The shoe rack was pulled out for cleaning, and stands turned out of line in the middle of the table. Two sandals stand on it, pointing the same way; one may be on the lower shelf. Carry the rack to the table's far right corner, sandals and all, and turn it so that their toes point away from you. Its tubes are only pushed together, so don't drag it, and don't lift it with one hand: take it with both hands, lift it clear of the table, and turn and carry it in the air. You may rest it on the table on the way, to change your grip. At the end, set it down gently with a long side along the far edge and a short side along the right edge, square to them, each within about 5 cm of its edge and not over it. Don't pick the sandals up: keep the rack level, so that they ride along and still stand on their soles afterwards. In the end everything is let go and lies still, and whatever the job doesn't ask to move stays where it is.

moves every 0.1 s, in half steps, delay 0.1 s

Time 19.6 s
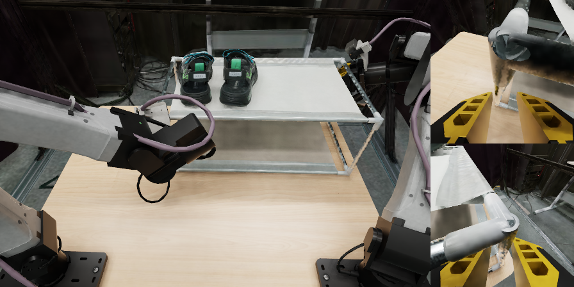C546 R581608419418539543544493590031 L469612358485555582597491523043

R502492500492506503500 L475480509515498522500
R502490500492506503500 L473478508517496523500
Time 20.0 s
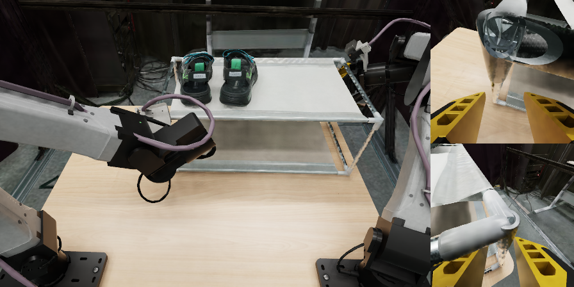C546 R582609419419540543544494589035 L469612358487557581597490523055

R509486495494504503500 L475476503519496521500
R517484494 L479476491516496518500
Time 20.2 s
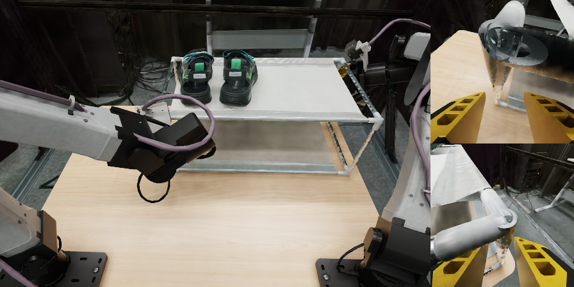C546 R581609418419540542545496589035 L469612358485555582597492523055

R540478487 L488474468514494514500
R559474480506500497500 L503468452515494506500
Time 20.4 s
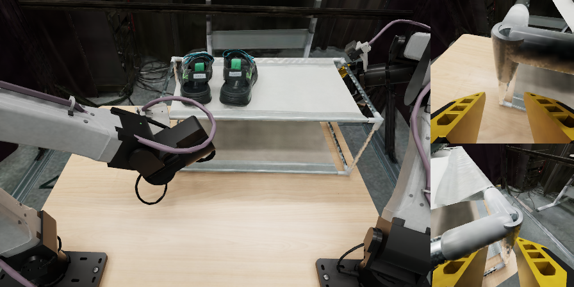C546 R581608417418540541545501589035 L467612356482555582598500522055

R584476479513502496520 L520458446519492493500
R590486478515500494520 L524454445522492487500
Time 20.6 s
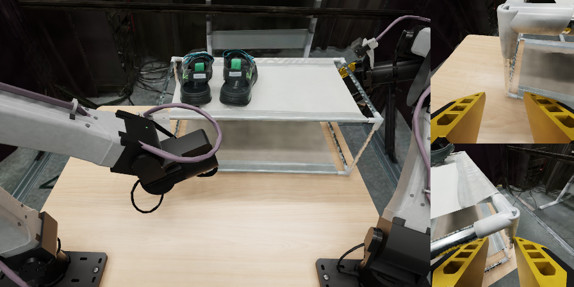C546 R585605414418541540546504589041 L467611350480555581598506520055

R575490482517498494509 L522458455523490483500
R558492488519496493500 L523464467523490481500
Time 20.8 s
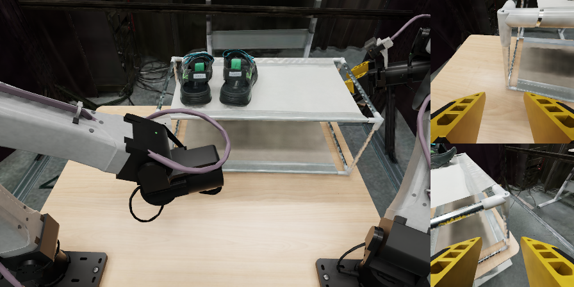C546 R593604411418540541547505588055 L468609343479554581598507521055

R535494497517496492500 L516470488521492481500
R520496503515498494500 L512476502520494485500
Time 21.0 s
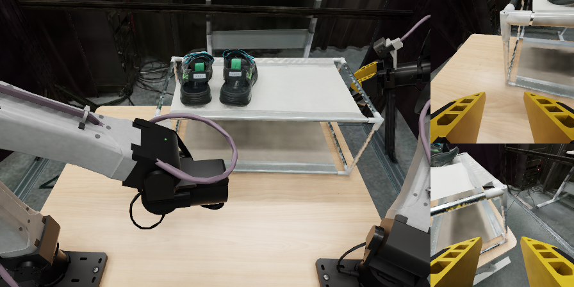C546 R596604410418540542546501589055 L470608341479554581597503523055

R514498504511498495500 L507478509517496490500
R512498504508500497500 L507476509517500494500
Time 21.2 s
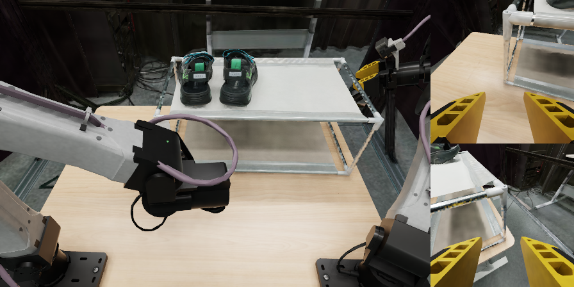C546 R596604410418540542545499589055 L470608341479554581597500525055

R512498504506500497500 L505478509517502496500
R510500501 L505478509516502498500
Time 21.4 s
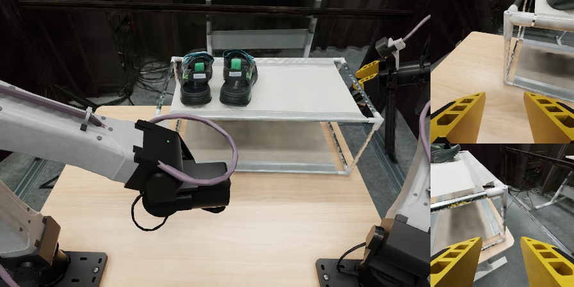C546 R596604410418540542545499589055 L470608341479553582597500525055

R510500501 L505480507514502498500
R510500501 L503484506510500499500
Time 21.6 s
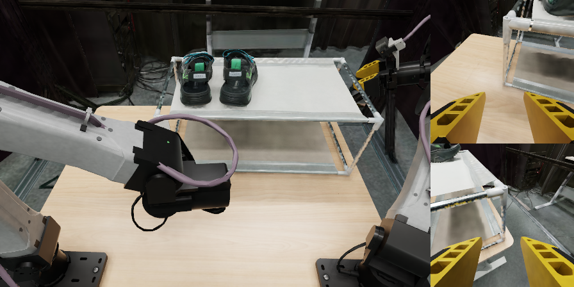C546 R597603410419540542545497589055 L470606341479551584597498525055

R506500501 L501490504508500499500
L502494502
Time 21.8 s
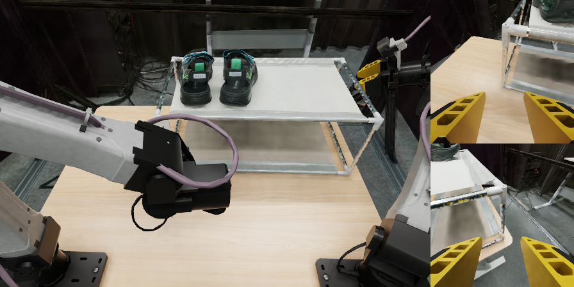C546 R597604410419540543545497589055 L470605341480549585597497525055

hold
hold
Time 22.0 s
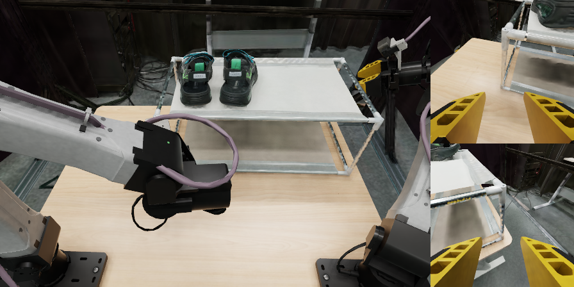C546 R598604410419540543545496589055 L471605342480548586597496525055

hold
hold
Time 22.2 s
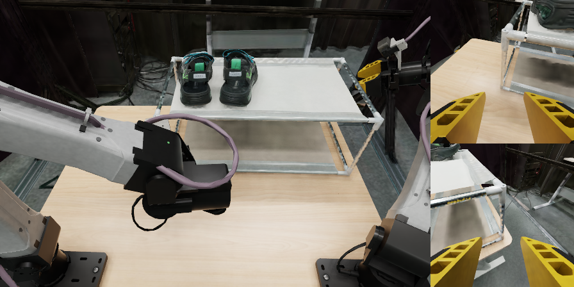C546 R598604410419540543545496589055 L471605342480547586597496525055

hold
hold
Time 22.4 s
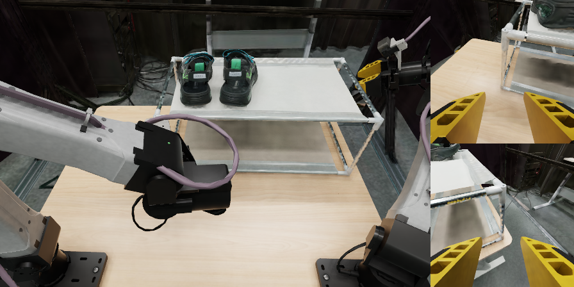C546 R598604410419540543545496589055 L471605342480547586597497525055

hold
hold
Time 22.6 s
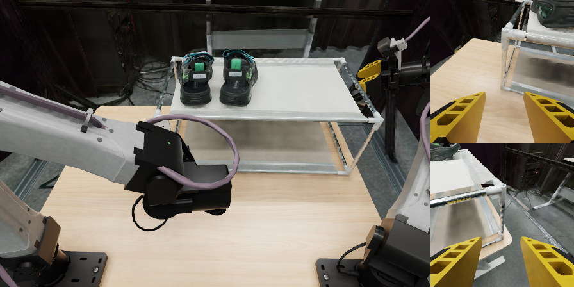C546 R598604410419540543545496589055 L471605342480547586597497525055

hold
hold
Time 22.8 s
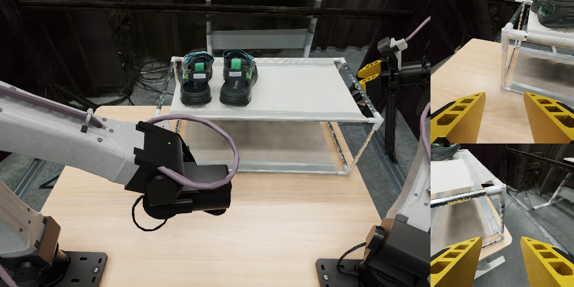C546 R598604410419540543545496589055 L471605342480547586597497525055

hold
hold
